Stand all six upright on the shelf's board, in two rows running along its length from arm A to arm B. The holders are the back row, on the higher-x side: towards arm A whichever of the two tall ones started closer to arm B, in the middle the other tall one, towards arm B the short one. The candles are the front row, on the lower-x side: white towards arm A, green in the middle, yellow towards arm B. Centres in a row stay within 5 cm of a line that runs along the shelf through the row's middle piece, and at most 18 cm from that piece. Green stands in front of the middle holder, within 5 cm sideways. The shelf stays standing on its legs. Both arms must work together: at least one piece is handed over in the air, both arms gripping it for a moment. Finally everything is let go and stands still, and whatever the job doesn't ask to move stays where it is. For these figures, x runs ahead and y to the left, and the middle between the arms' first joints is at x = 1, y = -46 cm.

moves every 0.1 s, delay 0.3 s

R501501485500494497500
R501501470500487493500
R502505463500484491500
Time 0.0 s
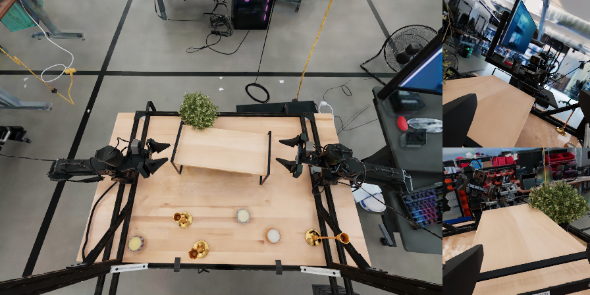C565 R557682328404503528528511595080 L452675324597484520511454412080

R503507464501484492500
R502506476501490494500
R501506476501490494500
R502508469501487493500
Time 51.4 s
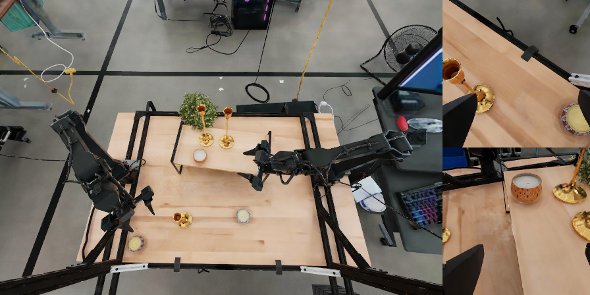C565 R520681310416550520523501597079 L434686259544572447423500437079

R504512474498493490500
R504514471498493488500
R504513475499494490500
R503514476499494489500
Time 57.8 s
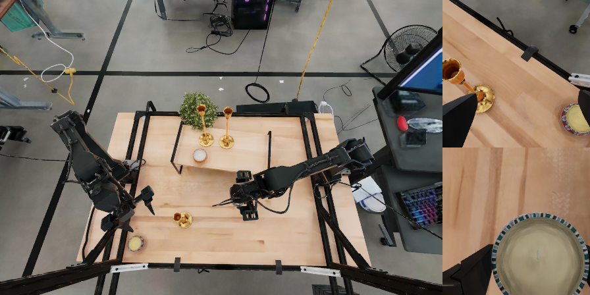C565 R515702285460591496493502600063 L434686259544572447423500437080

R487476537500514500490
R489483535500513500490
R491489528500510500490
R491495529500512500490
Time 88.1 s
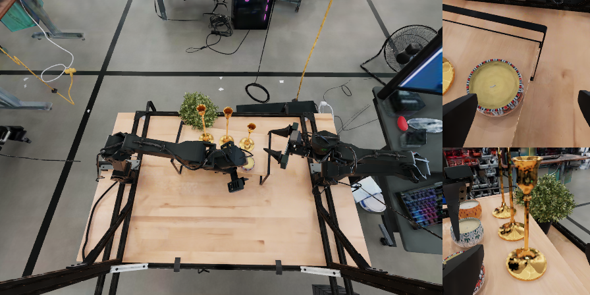C565 R545674335410523537539501592079 L523682304568573507509501400079

L476489475500512499500
L495499496
hold
hold
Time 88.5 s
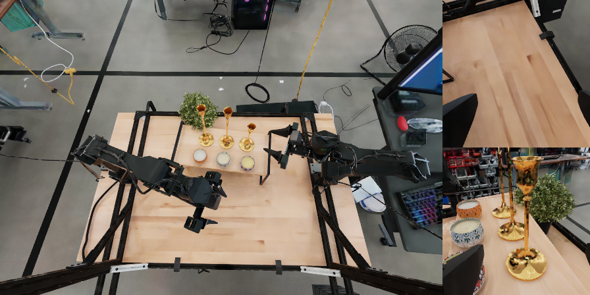C565 R545674335410523537539501592079 L502667269564573475463500407079

hold
hold
hold
hold
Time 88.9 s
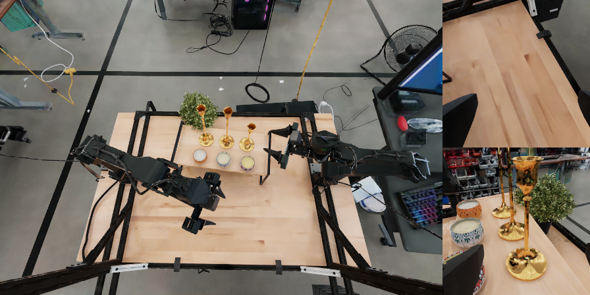C565 R545674335410523537539501592079 L501668268564573475463500407079

hold
hold
hold
hold
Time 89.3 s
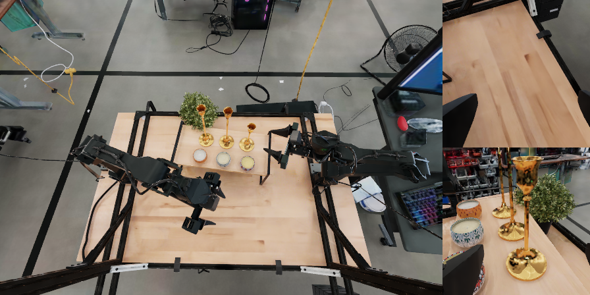C565 R545674335410523537539501592079 L501668268564573475463500407079

hold
hold
hold
hold
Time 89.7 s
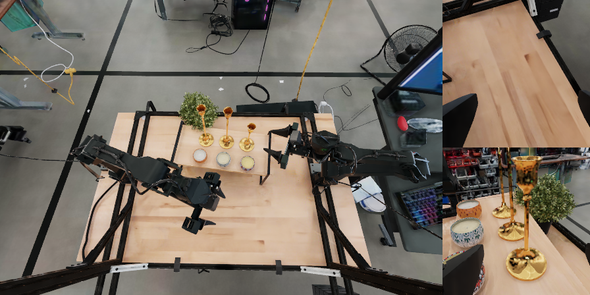C565 R545674335410523537539501592079 L501668268564573475463500407079

done
